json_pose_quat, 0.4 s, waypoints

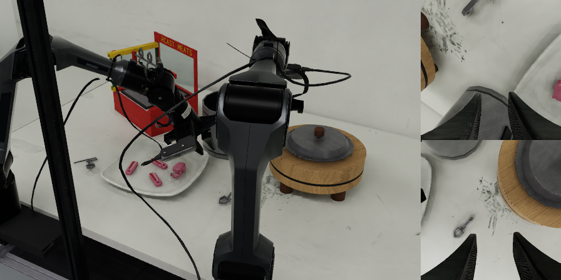R 330 -190 212, 39 16 -91, 37 -93 0, 34. L 339 -34 106, 48 -22 -85, -38 82 -43, 25. Camera -546 -541 711, 76 42 -50, 49 -87 0
{"right": {"position": [0.330, -0.190, 0.212], "rotation": [0.042, -0.960, -0.182, -0.211], "gripper": 0.034}, "left": {"position": [0.339, -0.034, 0.106], "rotation": [0.212, -0.246, 0.929, -0.174], "gripper": 0.025}}

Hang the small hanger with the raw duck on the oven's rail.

{"right": {"rotation": [0.041, -0.960, -0.182, -0.210]}, "left": {"position": [0.312, -0.058, 0.093], "rotation": [0.258, -0.078, 0.954, -0.128], "gripper": 0.026}}
